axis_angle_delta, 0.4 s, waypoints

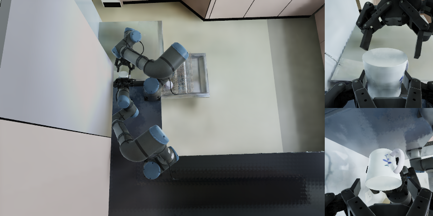R 204 -395 1072, 21 89 -40, -95 27 12, 88. L 208 -370 1038, 13 -77 -62, -99 -10 -9, 67. Camera -76 141 2418, 0 -20 -98, -100 2 0

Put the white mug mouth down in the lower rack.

right position: 0.2 0.7 -0.3; rotation: 0.66 -0.62 -0.42 0.2
left position: 0.0 0.0 0.0; gripper: 2.7
